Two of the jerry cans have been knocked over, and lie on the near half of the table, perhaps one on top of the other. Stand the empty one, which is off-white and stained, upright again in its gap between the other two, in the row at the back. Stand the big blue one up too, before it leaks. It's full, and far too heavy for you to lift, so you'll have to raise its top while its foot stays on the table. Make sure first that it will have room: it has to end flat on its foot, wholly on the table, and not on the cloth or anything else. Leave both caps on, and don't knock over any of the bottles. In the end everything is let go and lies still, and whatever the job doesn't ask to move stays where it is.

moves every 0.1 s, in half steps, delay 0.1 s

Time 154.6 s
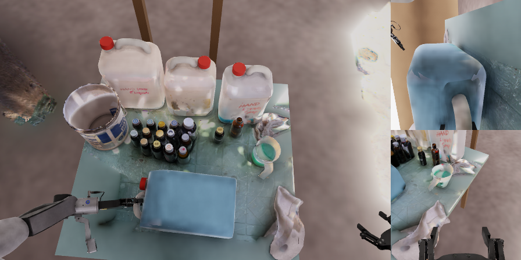C566 R627707271465558574590498543070e597677162 L453753291598516515484599501041e370675248

L514500495498492468500
L514500495498492468500
L508502495499496482460
L506504496500502496460
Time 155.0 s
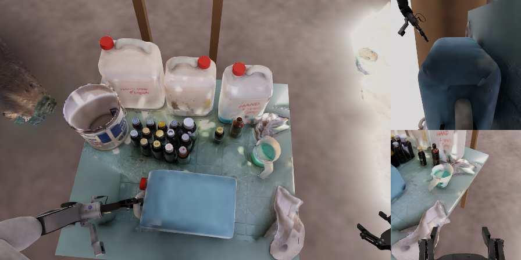C566 R627707271465558574590498543070e597677162 L454754291598501519499600500026e373681252

L504494498500502498472
L502490502500500496477e497504492
L502490502500500496477
L502490502502500496477
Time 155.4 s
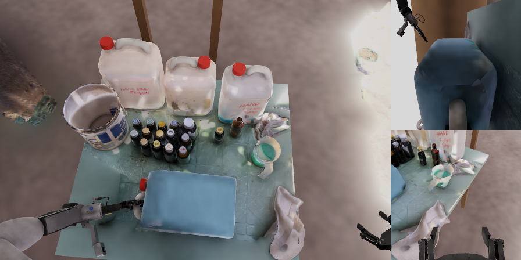C566 R627707271465558574590498543070e597677162 L454754291598501519499600500024e374682251

L502490502
L502490502
L502490500
L502492500
L502492502
L502492502
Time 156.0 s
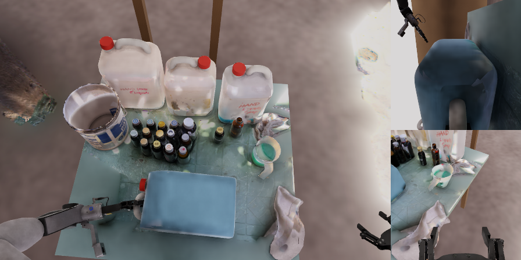C566 R627707271465558574590498543070e597677162 L454754290598501518499600500024e373682251

L502494502
L502494502
L502494502
L502496502
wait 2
L498494502
L496488502
L494486504
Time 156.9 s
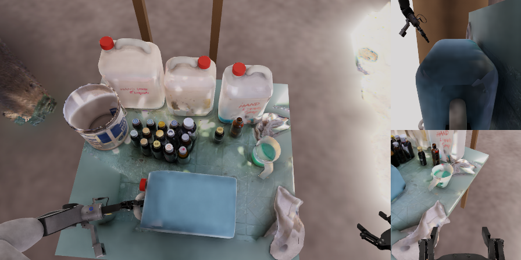C566 R627707271465558574590498543070e597677162 L455752290598499518501600500024e373682251

L490488505
L484492505
L478494508
L477498508
